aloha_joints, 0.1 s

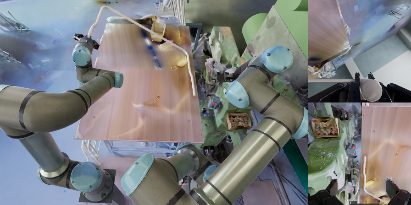R joints 44 -127 111 -96 -70 -42, 374 -337 462, 48 1 -88, 0 100 1, 88. L joints 80 -79 112 -190 -69 26, 708 383 411, 91 21 -37, 1 85 52, 18. Camera -167 2 1084, 56 0 -83, 3 -100 2
[1.397, -1.378, 1.951, -3.317, -1.207, 0.447, 0.20, 0.764, -2.217, 1.944, -1.668, -1.217, -0.726, 1.00]

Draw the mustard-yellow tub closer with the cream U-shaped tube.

[1.383, -1.367, 1.909, -3.288, -1.187, 0.456, 0.00, 0.764, -2.217, 1.944, -1.668, -1.217, -0.726, 1.00]
